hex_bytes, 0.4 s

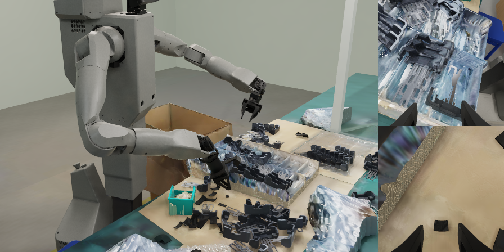R 164 854 1605, 50 87 1, -9 6 -99, 32. L 292 706 2053, -41 56 -72, -91 -29 29, 41. Camera 909, 0 34 94, 100 0 0

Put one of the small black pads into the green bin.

7907E887380B7F67FCA24800800800800800800896
